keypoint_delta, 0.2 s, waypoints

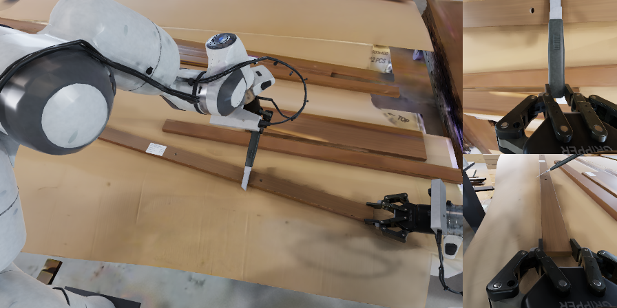R 385 789 346, -84 44 31, 35 0 94, 49. L 71 708 592, 29 96 7, -89 24 38, 28. Camera 812, -1 82 58, 100 1 0

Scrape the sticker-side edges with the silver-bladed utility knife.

R500500500514500537486499463 L536501478533490493484502515
